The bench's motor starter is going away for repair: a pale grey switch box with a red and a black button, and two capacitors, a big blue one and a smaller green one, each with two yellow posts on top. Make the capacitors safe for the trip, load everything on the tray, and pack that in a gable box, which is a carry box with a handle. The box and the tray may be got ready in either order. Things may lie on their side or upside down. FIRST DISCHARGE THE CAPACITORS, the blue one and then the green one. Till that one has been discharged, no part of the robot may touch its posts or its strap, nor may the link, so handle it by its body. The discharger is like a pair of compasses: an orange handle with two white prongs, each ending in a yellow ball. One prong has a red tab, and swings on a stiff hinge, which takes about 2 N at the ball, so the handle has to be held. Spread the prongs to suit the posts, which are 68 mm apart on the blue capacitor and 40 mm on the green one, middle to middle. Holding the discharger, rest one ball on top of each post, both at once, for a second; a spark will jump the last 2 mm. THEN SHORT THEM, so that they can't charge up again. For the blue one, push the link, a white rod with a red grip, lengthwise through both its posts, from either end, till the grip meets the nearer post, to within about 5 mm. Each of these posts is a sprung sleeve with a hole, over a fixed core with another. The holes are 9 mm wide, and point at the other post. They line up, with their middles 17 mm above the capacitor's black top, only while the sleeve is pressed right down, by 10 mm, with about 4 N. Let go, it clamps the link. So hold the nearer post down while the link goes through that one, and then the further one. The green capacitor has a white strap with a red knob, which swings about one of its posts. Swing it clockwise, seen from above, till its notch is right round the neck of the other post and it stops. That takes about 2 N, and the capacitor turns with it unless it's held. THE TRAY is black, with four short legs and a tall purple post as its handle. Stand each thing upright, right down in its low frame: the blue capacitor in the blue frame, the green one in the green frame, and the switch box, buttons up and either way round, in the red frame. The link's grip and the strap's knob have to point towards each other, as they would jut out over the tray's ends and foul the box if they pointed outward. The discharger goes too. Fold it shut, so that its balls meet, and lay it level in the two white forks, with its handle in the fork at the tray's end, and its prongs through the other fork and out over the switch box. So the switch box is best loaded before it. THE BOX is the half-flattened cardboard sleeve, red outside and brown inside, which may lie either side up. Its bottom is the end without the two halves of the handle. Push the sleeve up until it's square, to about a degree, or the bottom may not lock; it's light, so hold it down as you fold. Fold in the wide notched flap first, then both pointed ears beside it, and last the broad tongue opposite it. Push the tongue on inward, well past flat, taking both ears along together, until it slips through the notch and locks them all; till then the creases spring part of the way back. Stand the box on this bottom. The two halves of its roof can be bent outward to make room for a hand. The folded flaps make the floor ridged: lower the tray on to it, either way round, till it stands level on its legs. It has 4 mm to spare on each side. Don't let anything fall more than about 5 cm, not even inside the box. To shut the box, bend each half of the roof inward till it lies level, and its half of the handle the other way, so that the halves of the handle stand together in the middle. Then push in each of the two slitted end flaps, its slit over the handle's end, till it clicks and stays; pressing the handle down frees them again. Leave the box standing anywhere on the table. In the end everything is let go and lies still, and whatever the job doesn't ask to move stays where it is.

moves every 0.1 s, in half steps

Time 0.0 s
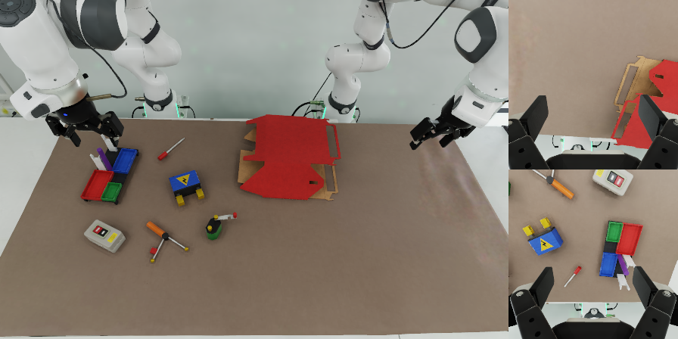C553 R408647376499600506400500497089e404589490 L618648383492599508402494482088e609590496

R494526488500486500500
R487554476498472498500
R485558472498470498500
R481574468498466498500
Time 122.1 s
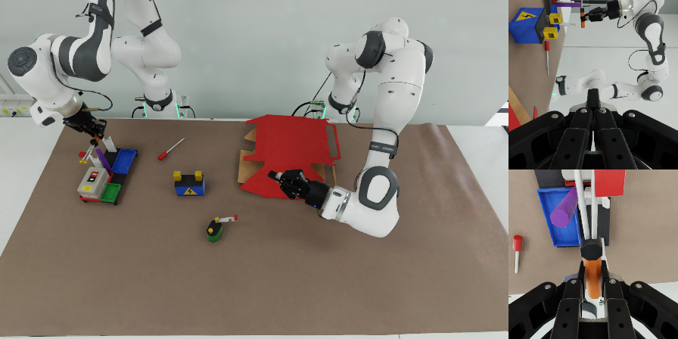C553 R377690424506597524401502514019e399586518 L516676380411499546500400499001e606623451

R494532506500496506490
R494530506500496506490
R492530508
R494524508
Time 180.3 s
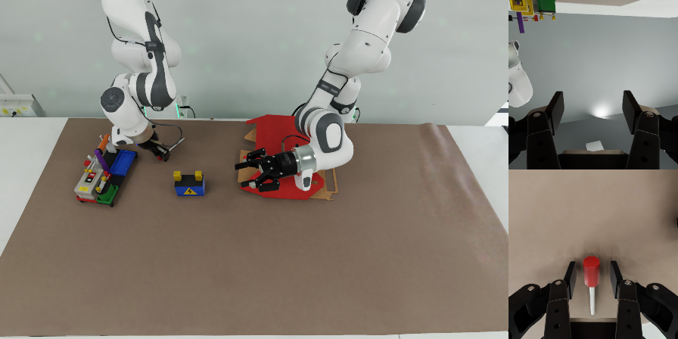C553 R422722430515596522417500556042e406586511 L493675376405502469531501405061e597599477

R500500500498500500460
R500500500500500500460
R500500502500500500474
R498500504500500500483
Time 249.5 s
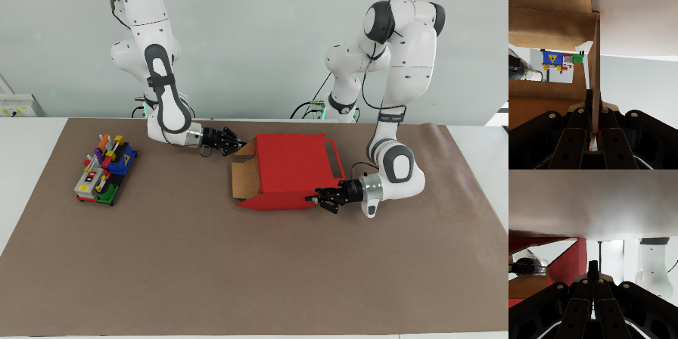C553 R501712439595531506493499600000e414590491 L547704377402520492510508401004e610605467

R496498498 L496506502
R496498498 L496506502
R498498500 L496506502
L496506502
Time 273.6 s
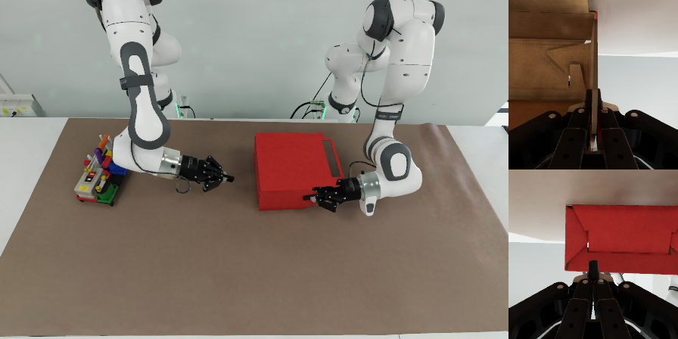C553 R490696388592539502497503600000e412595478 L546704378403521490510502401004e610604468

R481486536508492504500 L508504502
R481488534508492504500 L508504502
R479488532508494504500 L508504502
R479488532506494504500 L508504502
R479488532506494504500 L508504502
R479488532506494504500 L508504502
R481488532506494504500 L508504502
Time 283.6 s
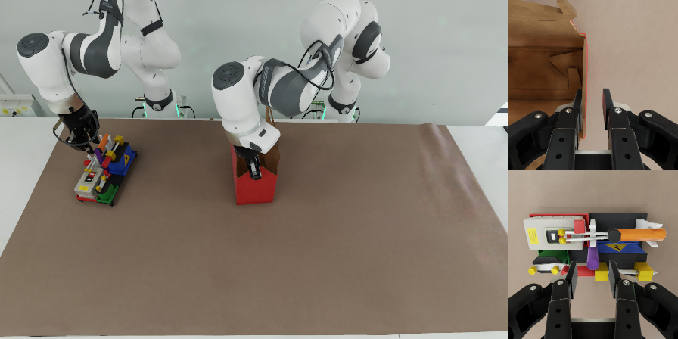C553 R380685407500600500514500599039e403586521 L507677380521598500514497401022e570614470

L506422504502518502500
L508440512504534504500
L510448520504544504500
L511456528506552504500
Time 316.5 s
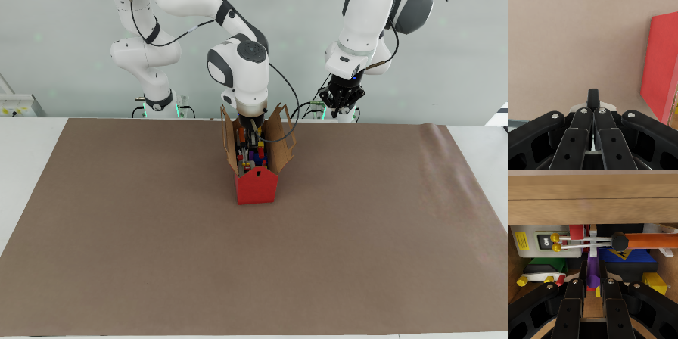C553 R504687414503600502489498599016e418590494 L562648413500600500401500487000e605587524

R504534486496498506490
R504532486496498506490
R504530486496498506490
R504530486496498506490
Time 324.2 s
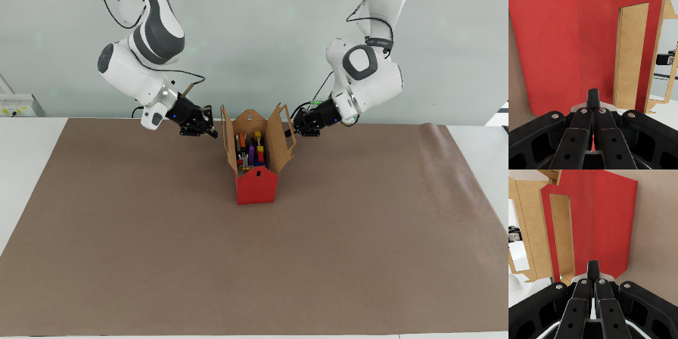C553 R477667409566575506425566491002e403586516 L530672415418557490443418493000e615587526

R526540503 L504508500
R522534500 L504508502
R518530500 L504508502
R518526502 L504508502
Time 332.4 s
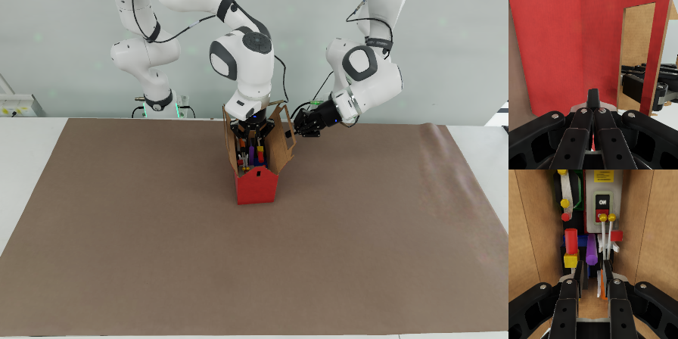C553 R504682414500600500401500488026e419590495 L530673415418557490443418493000e615587526

R494518498500500500507
R496526498500500500509
R496532498
R498534498
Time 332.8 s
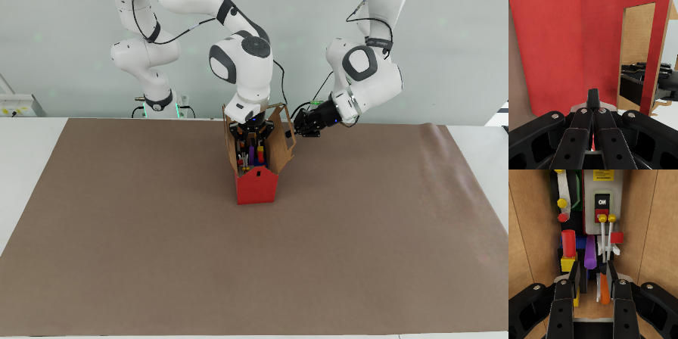C553 R503685414500600500401500488034e419590495 L530673415418557490443418493000e615587526

R498536498
R500536498
R500536498
R500526498
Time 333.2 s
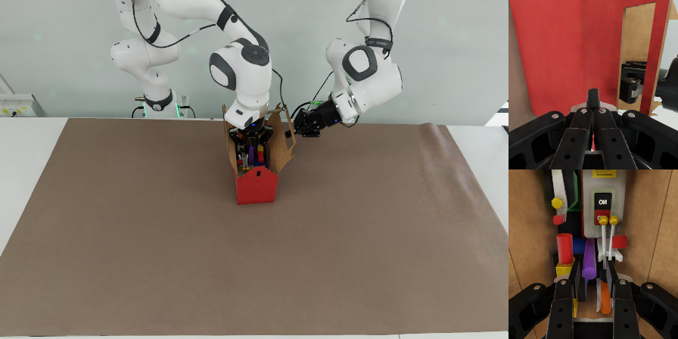C553 R503691414500600500401500488034e420590493 L530673415418557490443418493000e615587526

R500514498
R500506498500500500466
R500500498500500500466
R500500498500500500467
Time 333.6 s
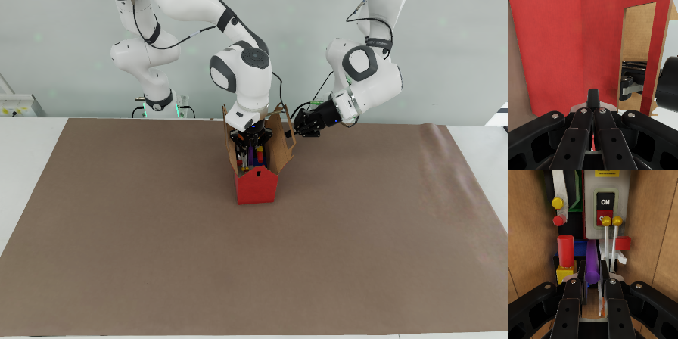C553 R503692414500600500401500488018e420590493 L530673415419557490443418493000e615587526

R500500498500500500481
R498500498500500500484
R498500498500500500484
R498500498500500500484
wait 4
R500494496
R502488496
R502480496
R504474496
R504474496
R504474496
R504474496
R504474496
R504478496
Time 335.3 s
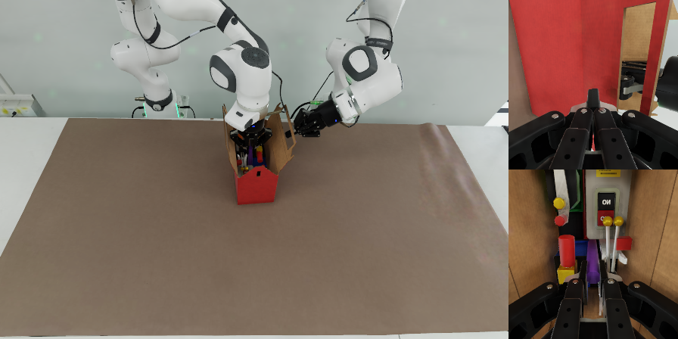C553 R503691414500600500401500488016e420590493 L530673415418557490443418493000e615587526

R504486496
R504496498
R502504500
R502510500
R502512500
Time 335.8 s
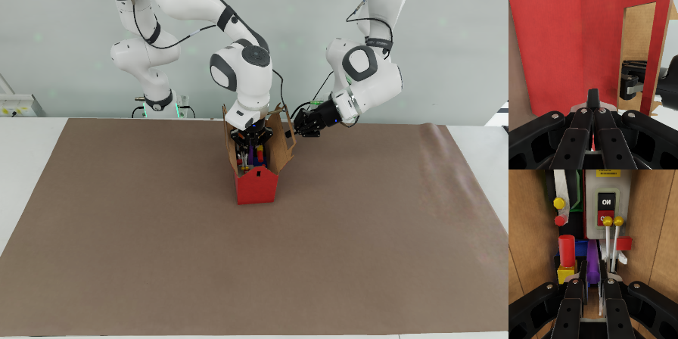C553 R503690413500600500401500488016e420590493 L530673415418557490443418493000e615587526

R502516500
R502516500
R502512500
R502508498
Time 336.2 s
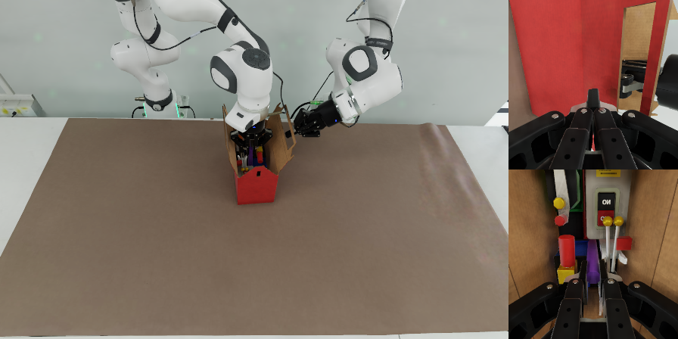C553 R503692413500600501401500488016e420591492 L530673415418557490443418493000e615587526

R502508500
R502508500
R502508500
R502508500
R502508500
R502508500
R502506500
R502506500
R502506500
R502506500
R502506500
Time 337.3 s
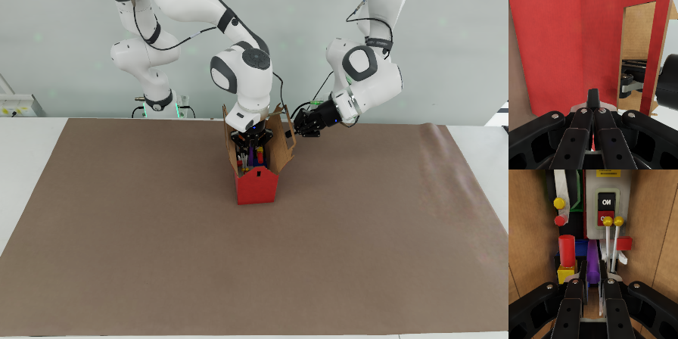C553 R504692413500600500401500488016e420591492 L530673415418557490443418493000e615587526

R500506502
R500506502
R498506502
R498506502
R498506502500500500514
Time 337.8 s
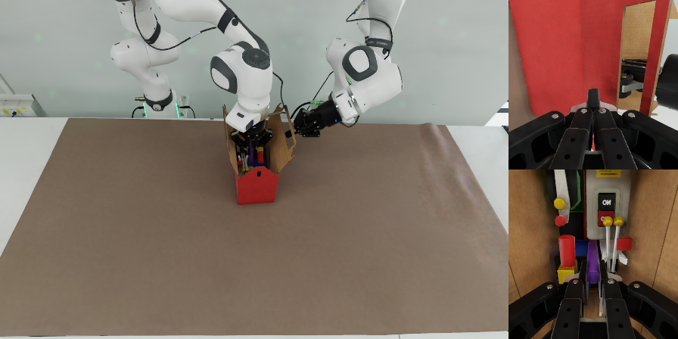C553 R504692413500600500401500488016e420591492 L530673415418557490443418493000e615587526

R498506502500500500514
R498506502500500500514
R496506504502500502508
R494508508
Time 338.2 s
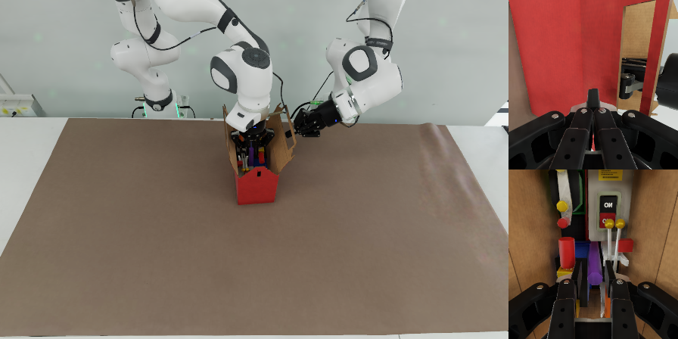C553 R504692412501600499401501488030e420591492 L530673415418557490443418493000e615587526

R494508508
R494508508
R494508508
R494508508
R494508508
R496506506
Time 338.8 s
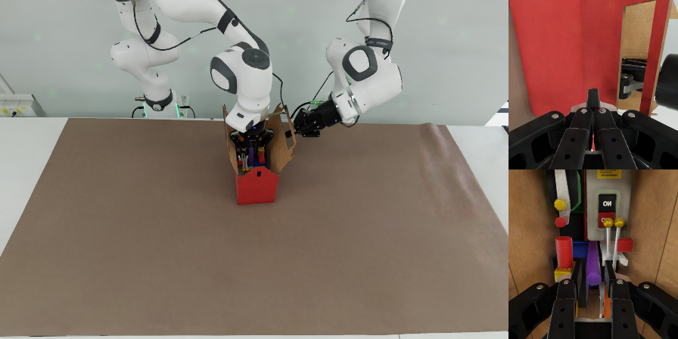C553 R504692413500600499401500488030e420591492 L530673415418557490443418493000e615587526

R498480504
R498454504
R498412502
R500376502
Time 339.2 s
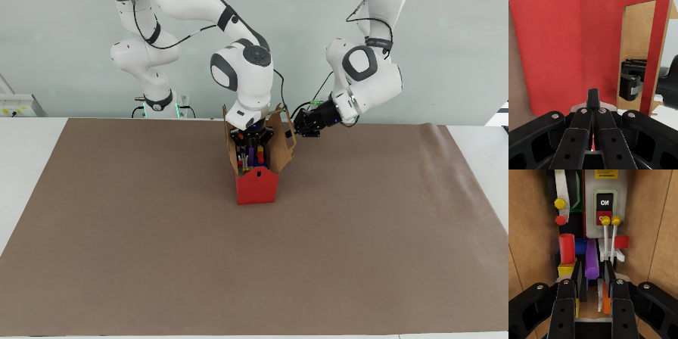C553 R503688413499600500401499488030e420590493 L530673415418557490443418493000e615587526

R500344504
R502330506
R502332508
R504342508504500494500
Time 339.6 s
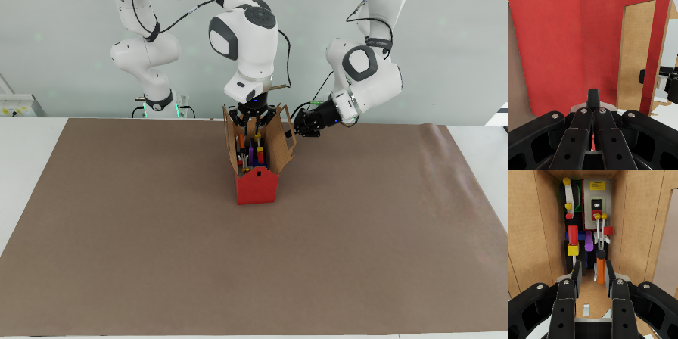C553 R503665412498600497401497489030e418589497 L530673415418557490443418493000e615587526

R488380506506498486495
R474412503508498478495
R446450501513496466487
R422472498513494458491
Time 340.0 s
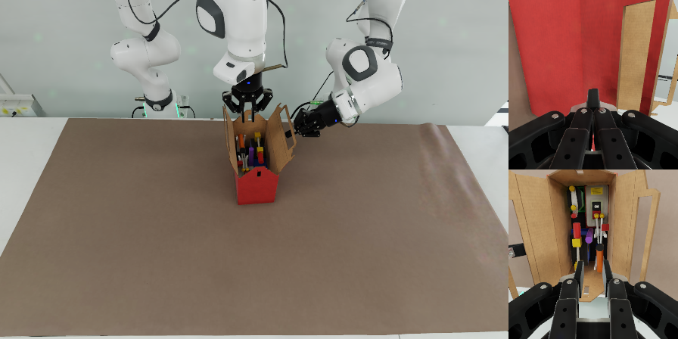C553 R499652410506600500401506490022e415588501 L530673415418557490443418493000e615587526

R424486500509496460492
R418492502505496458490
R420494508505496454491
R430494511503496458491
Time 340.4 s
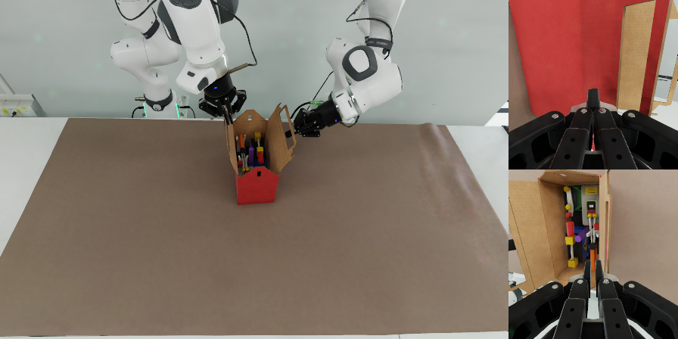C553 R486652408524597504403524490008e409586508 L530673415418557490443418493000e615587526

R430500507503498454493
R436506505503498450494
R456532507503496446493
R474552507501498444500
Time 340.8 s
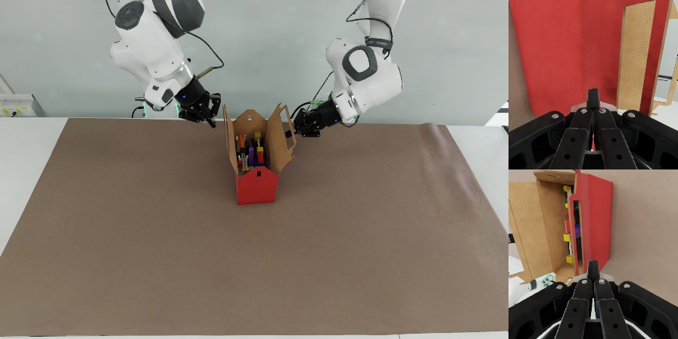C553 R476656407544590507411544491001e405586514 L530673415418557490443418493000e615587526

R494542510499498458500
R508542512499498464500
R518530512499498466500
R520524508497498468500
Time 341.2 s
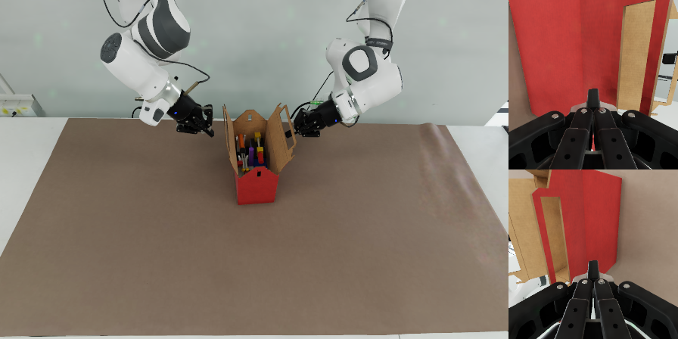C553 R475666408556582509418557492001e404586514 L530673415418557490443418493000e615587526

R518522504497500470500
R516514502497500474500
R522506500496500480500
R526500499496500484500
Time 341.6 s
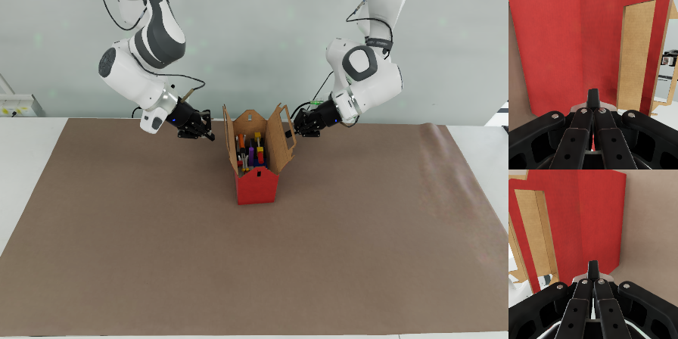C553 R475671409562578509422562492001e403586514 L530673415418557490443418493000e615587526

R530496497496500486500
R532498495496498486500
R532500493496498486500
R530502493496498486500
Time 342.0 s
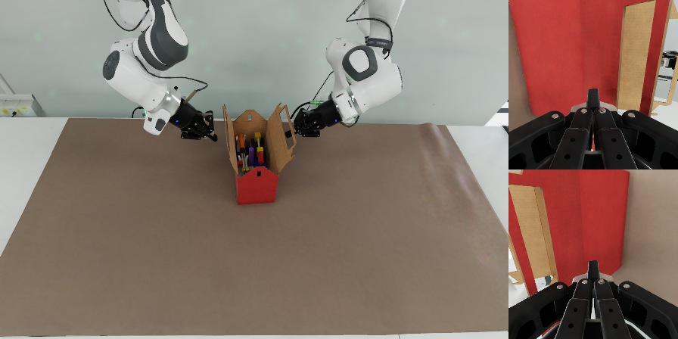C553 R477673410562578509423563492001e403586514 L530673415418557490443418493000e615587526

R528498491496500488500
R524494491496500488500
R522488490496500488500
R520486492496500488500
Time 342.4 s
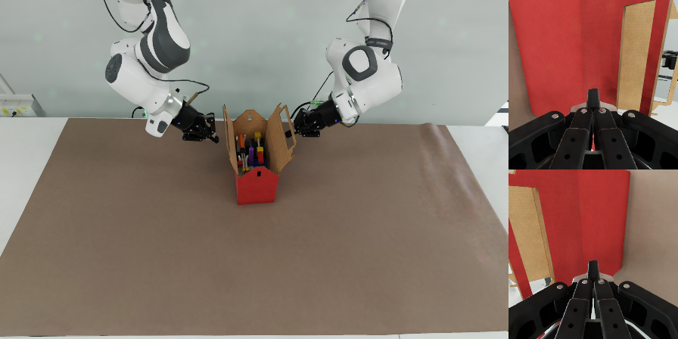C553 R478674410562577510423563493001e404586513 L530673415418557490443418493000e615587526

R520484492496500488500
R518486492496500488500
R518486492496500488500
R518486492496500488500
R518484492496500488500
R518484492496500488500
R516488492496498490500
R514490494496498492500
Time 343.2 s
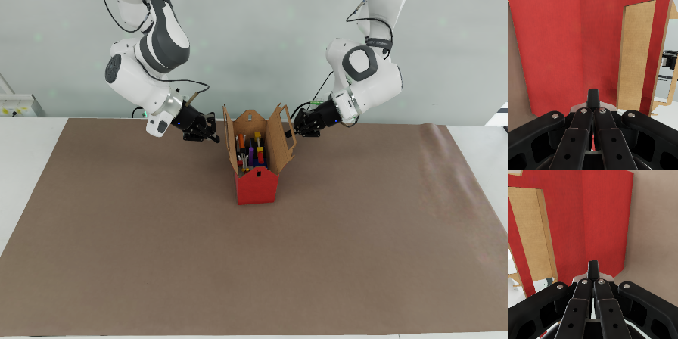C553 R478674410564576509424564492001e404586513 L530673415418557490443418493000e615587526

R514490494496500492500
R512490494496500492500
R512490494498500492500
R512490494498500492500
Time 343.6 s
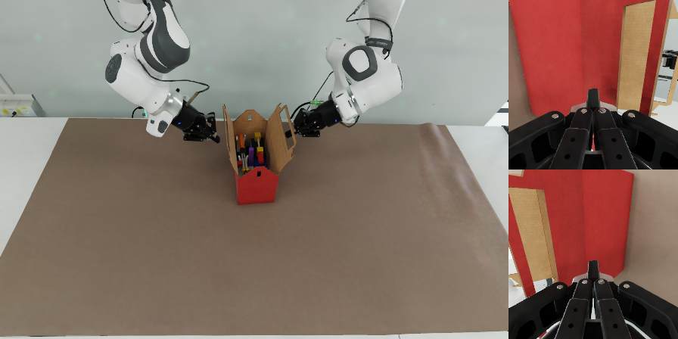C553 R478674409564577509424564492001e404586513 L530673415418557490443418493000e615587526

R512490494498500492500
R512490494498500492500
R512490494498500492500
R512490494498500492500
R510492496498500494500
R506494496
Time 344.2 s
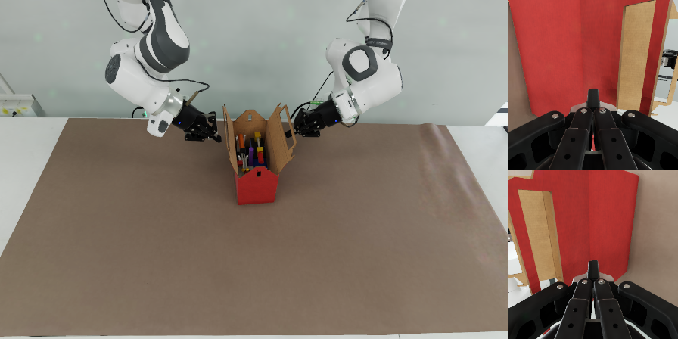C553 R480673409566575508426566491001e404586513 L530673415418557490443418493000e615587526

R502496498
hold
hold
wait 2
R520496500 L482496496
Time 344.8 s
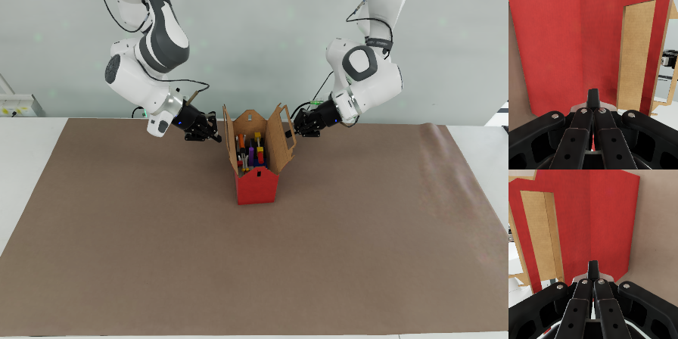C553 R480672409566575508426567491001e404586513 L530673415418557490443418493000e615587526

R540492503 L464494493
R556492505 L446492489
R564492505 L436490483
R562496503 L434498477
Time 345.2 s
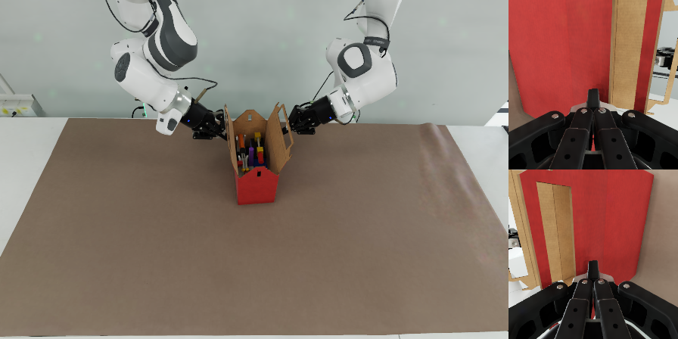C553 R487672411567574508427567489001e404586512 L525671417418557491443418494000e614587526

R560500499 L433508473
R556504497 L435518471
R556506497 L433522469
R542504495 L447520469
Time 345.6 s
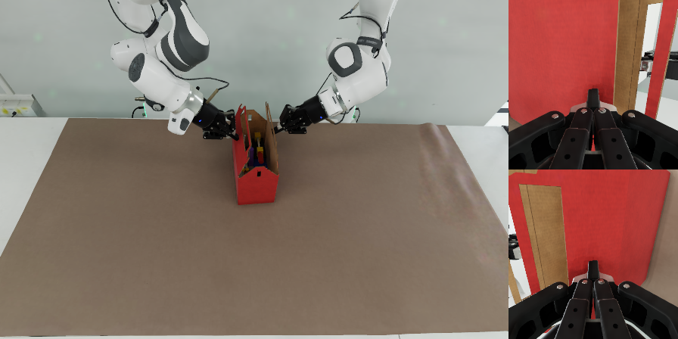C553 R494673412567574508427567489001e406586511 L519671416418557491443418494000e612587524

R528500495 L461518469
R488462490504502488500 L483472474502498496517
R452424485507502474500 L497428476502498494517
R432406487507500468500 L498422480502498484529
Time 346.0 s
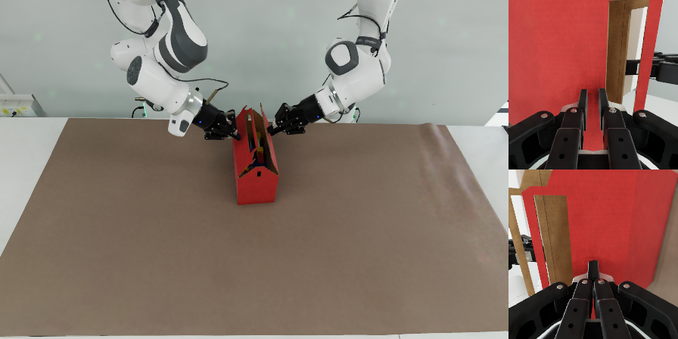C553 R493669410571570508431572492001e405586510 L517667414420559491441419492016e611587523

R420398492505500466500 L498432488503500476516
R424400500505498468500 L498452492503500468512
R452428509502498480500 L492470494503500460511
R474454513502498490500 L490478490505500454511
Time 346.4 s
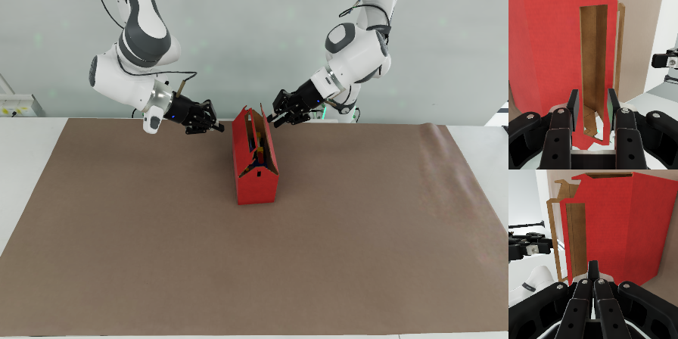C553 R482658407581558509442581493001e402586513 L517659415431572491429431491036e611587526

R494474514 L486482488505500450520
R502484516 L484484484507500448511
R502488514 L480488478507500448520
R502488514 L477494472509502446511
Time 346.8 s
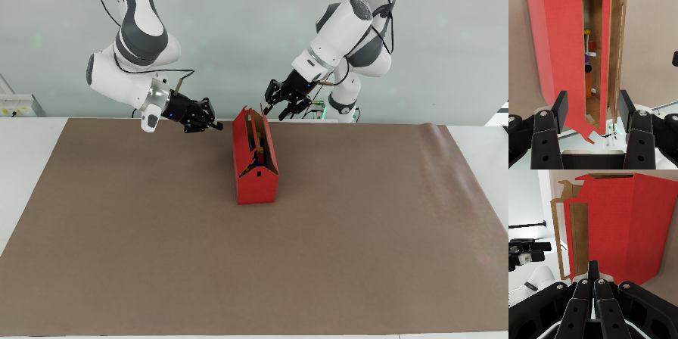C553 R482657407581558509443582493001e401586513 L517655417450586492414450489053e608587527

R502488514 L473496467509502446519
R502488514 L471498463509502446510
R502488514 L465498463509502448519
R500488512 L463498463511502448510
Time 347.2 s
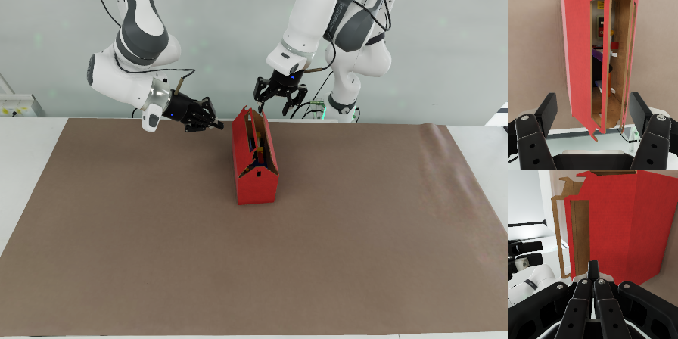C553 R482657408581558510443582493001e401586514 L516653417481598496403480488078e601587517

R498488508 L455504463509502460515
R496492504 L449510463509502474505
R496496502 L449516465506502484505
R496498502 L457518471504502490500
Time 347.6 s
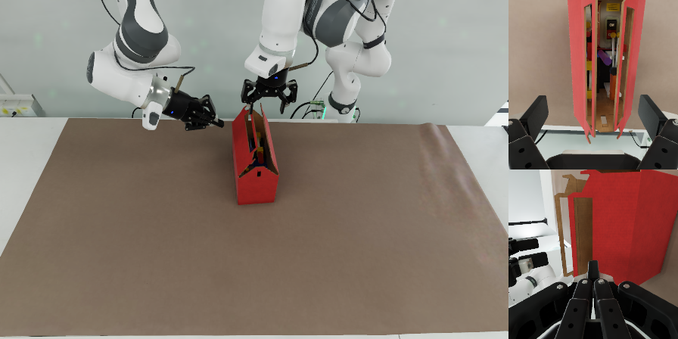C553 R483656409581557510443582492001e401586514 L512652415494600498401494487088e595588506

R496498502 L460516477504502490500
R496498500 L462514481504502492500
R496498500 L462514483502502492500
R496498500 L462514483502502492500
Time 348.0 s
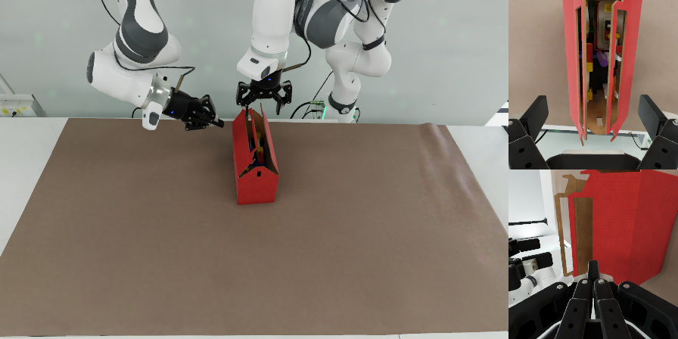C553 R483656409581557510443582492001e401586514 L509653414497600499401497487088e593590503

R496498502 L466516483502502494500
R496498502 L472514485502502494500
R496498502 L476514483
R496498500 L480514486
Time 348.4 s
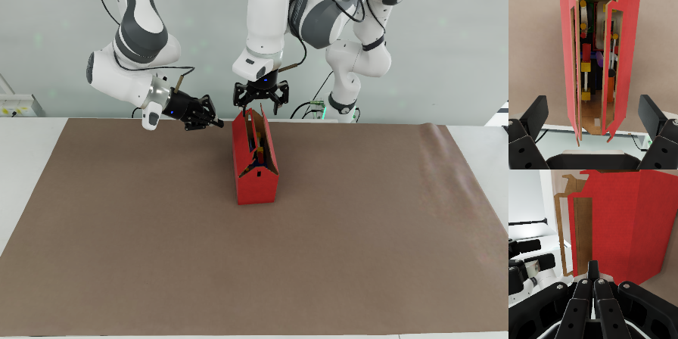C553 R482656409581557510443582493001e401586514 L508653414499600499401499487088e591590501

L480514486
L482514486
L480514488
L480514488
L480514488
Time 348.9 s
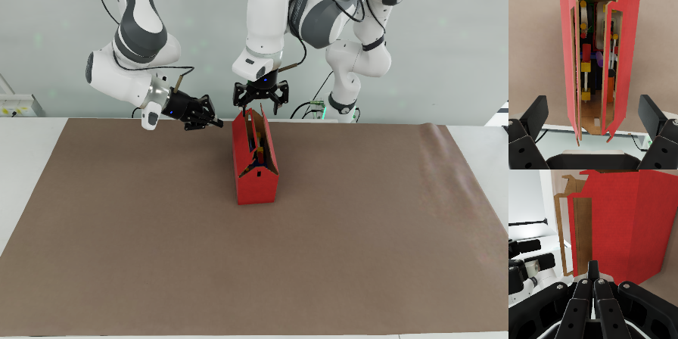C553 R482655409581557510443582493001e401586515 L508653414499600499401499487088e591590501

L482514486
L482516486
L482514488
L484512490
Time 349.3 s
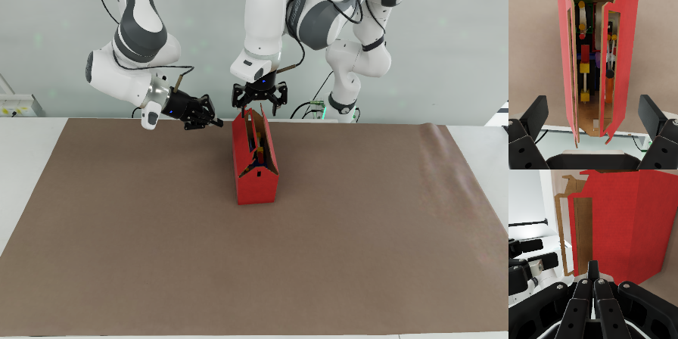C553 R482655409581557510443582494001e401586515 L507653413500600499401499487088e591591500

L488510490
L488508492
L490510492
L490510492
L490510492
L490510492
L490510492
L490510492
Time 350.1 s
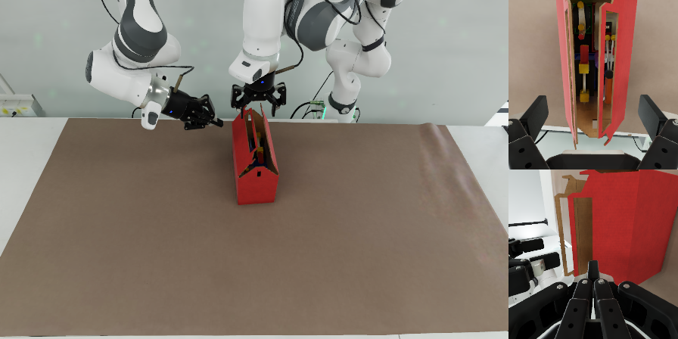C553 R482655409581557510443582494001e401586515 L506654413500600499401500487088e590591499

L492506492
L496502494
hold
hold
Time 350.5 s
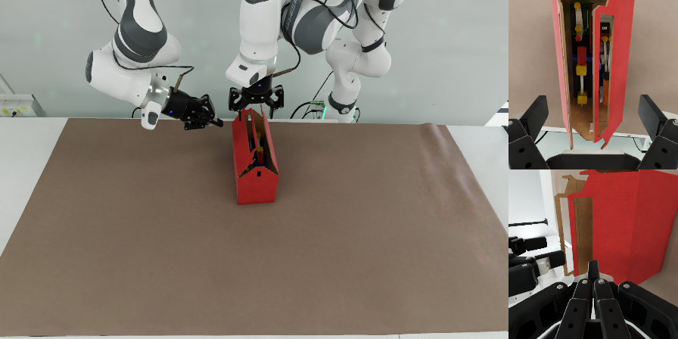C553 R482655409581557510443582494001e401586515 L505655412500600500401500488088e589592497

L504496500
L504498502
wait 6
L510520504
L518542506
L516564506
